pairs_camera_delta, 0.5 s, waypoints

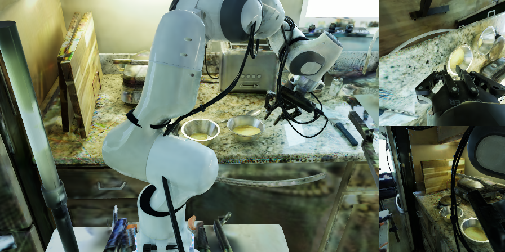R 289 -24 1266, -39 67 63, -87 -50 0, 34. Camera 804, 0 -82 -57

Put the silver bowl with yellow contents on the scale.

position x=-22 y=+37 z=+35 rotation rx=+0.1 ry=+0.1 rz=+0.0 grip=+1
